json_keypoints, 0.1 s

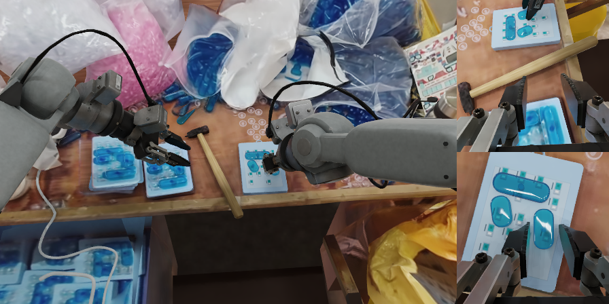R 619 -95 23, 42 10 -90, 24 -97 0, 31. L 604 91 103, 1 -68 -74, -100 2 -4, 32. Camera 103 40 837, 57 -4 -82, -7 -100 0
{"right": {"points": [568.5, -107.4, 131.0, 612.5, -70.6, 22.6, 624.6, -120.0, 22.6]}, "left": {"points": [603.0, 171.9, 191.4, 578.5, 91.1, 102.3, 630.3, 89.9, 104.2]}}

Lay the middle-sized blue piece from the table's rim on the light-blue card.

{"right": {"points": [567.6, -107.3, 136.9, 611.3, -69.7, 28.4, 623.8, -120.6, 28.5]}, "left": {"points": [602.9, 171.7, 191.5, 578.4, 91.0, 102.3, 630.4, 89.8, 104.3]}}
